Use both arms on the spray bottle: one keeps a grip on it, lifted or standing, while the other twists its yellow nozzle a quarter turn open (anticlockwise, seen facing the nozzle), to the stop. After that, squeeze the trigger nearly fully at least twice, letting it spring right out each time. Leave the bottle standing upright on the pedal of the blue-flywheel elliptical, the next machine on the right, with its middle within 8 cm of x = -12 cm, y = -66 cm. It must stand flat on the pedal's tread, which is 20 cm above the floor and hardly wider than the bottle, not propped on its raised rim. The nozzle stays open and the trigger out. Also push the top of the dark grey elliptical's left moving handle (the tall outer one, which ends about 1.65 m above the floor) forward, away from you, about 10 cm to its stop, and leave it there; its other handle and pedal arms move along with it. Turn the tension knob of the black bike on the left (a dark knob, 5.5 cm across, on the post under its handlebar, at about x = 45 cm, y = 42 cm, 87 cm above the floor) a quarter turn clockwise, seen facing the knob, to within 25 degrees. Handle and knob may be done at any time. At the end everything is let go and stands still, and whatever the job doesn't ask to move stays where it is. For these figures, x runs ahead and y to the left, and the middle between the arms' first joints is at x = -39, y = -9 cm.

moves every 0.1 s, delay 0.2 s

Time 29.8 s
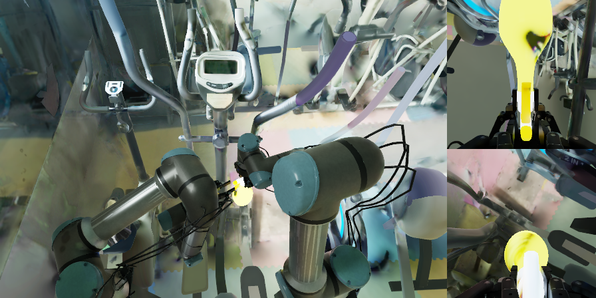C556 R516768387500600500551500414032 L503756379586501551449500586034

L504495503
L503496502501501499467
L502497501501501499467
L501498501501501499467
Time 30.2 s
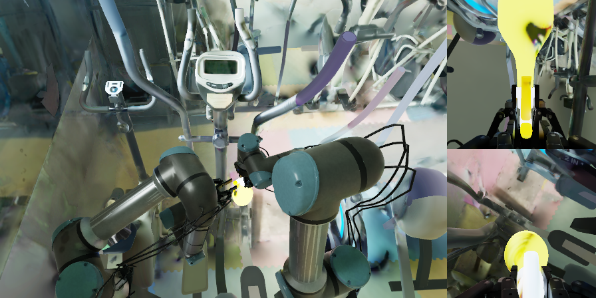C556 R516768387500600500551500414032 L505755380586501551449500586034

hold
L500499500500500500476
L499500501500499500486
L499500500500499500486
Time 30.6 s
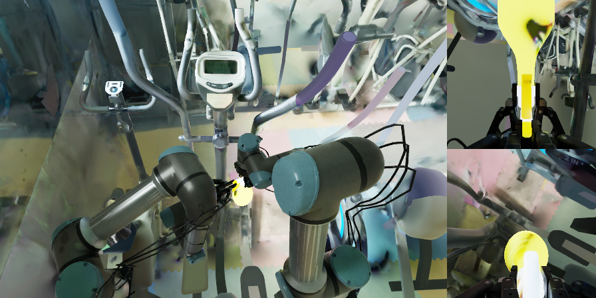C556 R516768387500600500550500414032 L506754381587500550450500587014

L499500500500499500486
hold
hold
hold
hold
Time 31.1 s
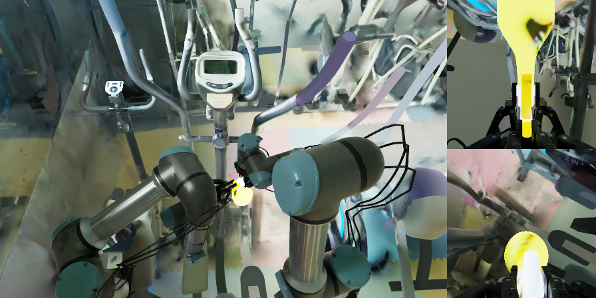C556 R516768387500600500550500414032 L506754381587500550450500587014

L499500500485500492490
L499500500471500485490
L499500500458500477490
L499501500449500473490
L499501500445500470490
